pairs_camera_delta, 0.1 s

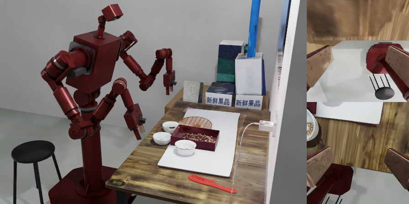R -66 163 1648, 33 90 28, -19 36 -91, 74. L 116 -75 2295, 3 94 34, -35 33 -88, 74. Camera 863, 0 -94 -34

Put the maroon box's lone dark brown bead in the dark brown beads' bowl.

R: position x=+46 y=-16 z=+43 rotation rx=-0.2 ry=-4.3 rz=-2.8 | L: position x=+0 y=+0 z=+0 rotation rx=-0.1 ry=+0.0 rz=-0.1
